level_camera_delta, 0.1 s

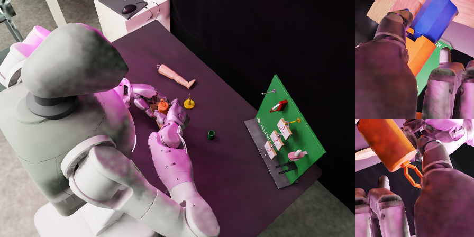R -48 1005 639, -37 71 60, -85 0 -53, 63, tips -56 -60 202, -53 -135 201, -26 -78 97, -6 -81 91, 13 -87 80. L -71 1075 670, 51 71 -49, 69 0 72, 57, tips -56 66 195, -58 136 196, -28 80 95, -8 83 91, 11 89 81. Camera 1156, 0 86 51, 100 0 0

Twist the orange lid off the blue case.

R498504503500500500497t500500500i500500500 L502503497500501501497t500501500i501499500
